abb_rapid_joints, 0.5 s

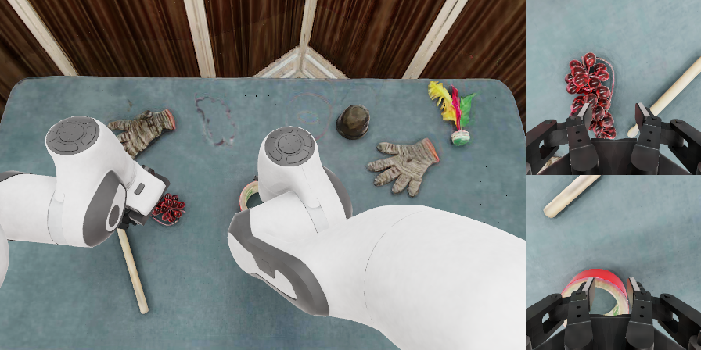R joints 10 13 14 -138 -7 151 89, 451 -41 79, 1 0 -100, -97 24 -1, 38. L joints 7 3 -6 -149 3 152 66, 436 258 87, -1 1 -100, -93 37 1, 51. Camera 218 -18 852, 38 2 -92, 8 -100 1
T_ROB_R: MoveAbsJ [10.1,12.5,14.2,-138.2,-6.8,150.6,88.6], vmax, fine, tool0;
T_ROB_R: g_MoveTo 37.8;
T_ROB_L: MoveAbsJ [7.1,3.4,-5.8,-149.4,2.5,152.5,65.6], vmax, fine, tool0;
T_ROB_L: g_MoveTo 50.6;

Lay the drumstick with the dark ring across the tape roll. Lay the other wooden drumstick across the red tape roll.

T_ROB_R: MoveAbsJ [6.9,5.2,9.9,-148.0,-1.6,152.9,102.3], vmax, fine, tool0;
T_ROB_R: g_MoveTo 37.7;
T_ROB_L: MoveAbsJ [8.4,-4.1,-5.3,-160.0,-1.1,155.8,90.0], vmax, fine, tool0;
T_ROB_L: g_MoveTo 41.9;
